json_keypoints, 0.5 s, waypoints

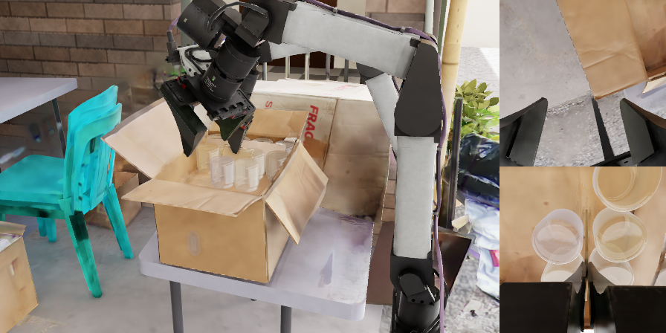R 437 -174 226, 36 -1 -93, -5 -100 0, 2. L 376 183 377, 57 -27 -78, -42 -91 1, 85. Camera 72 996 693, 25 -89 -39, -96 -27 -1
{"right": {"points": [393.9, -172.1, 337.5, 438.0, -162.8, 225.7, 436.9, -184.8, 225.6]}, "left": {"points": [308.3, 215.1, 470.8, 354.4, 135.2, 377.7, 398.5, 231.0, 377.0]}}

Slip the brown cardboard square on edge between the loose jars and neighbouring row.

{"right": {"points": [394.8, -172.0, 321.7, 433.8, -164.4, 208.1, 432.8, -184.4, 208.1]}, "left": {"points": [308.3, 215.1, 470.8, 354.2, 134.7, 377.7, 398.7, 231.5, 377.0]}}
